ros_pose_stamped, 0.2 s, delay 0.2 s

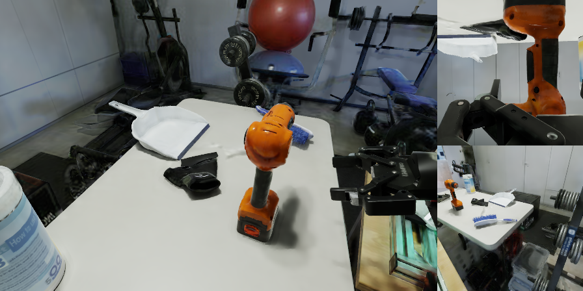R 285 366 161, 92 11 -37, -12 99 0, 88. Camera 303 751 437, 39 -73 -55, -87 -49 4
pose: {position: {x: 0.2847, y: 0.3657, z: 0.1606}, orientation: {x: -0.050, y: 0.825, z: 0.031, w: 0.562}}
gripper: {position: 0.0877}

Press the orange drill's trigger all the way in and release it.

pose: {position: {x: 0.2902, y: 0.3854, z: 0.1627}, orientation: {x: -0.051, y: 0.794, z: 0.039, w: 0.604}}
